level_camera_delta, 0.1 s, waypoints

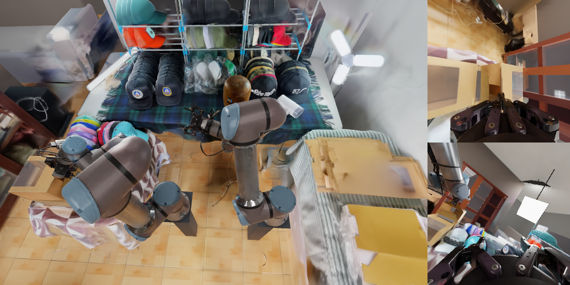R -189 820 674, -92 -4 39, 35 -51 79, 88. L -775 893 419, -70 71 -1, -71 -70 4, 3. Camera 1073, -2 85 53, 100 3 0

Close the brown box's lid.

R500500500500500500500 L502501499500499501497
